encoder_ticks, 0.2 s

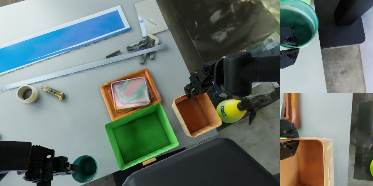R joints -78 -68 114 -118 159 -36 -40, 311 -262 152, -7 20 -98, -100 -7 5, 2. L joints -63 79 -100 -109 -53 -57 -38, 161 334 144, -28 -10 -96, 12 98 -14, 5. Camera 167 31 986, 26 -9 -96, -33 -94 0
1161,1280,3341,704,3861,1633,1598,2,1329,2946,910,808,1439,1404,1612,5

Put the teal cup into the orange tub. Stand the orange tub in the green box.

1139,1261,3334,675,3860,1618,1576,0,1313,2965,920,789,1464,1386,1594,0
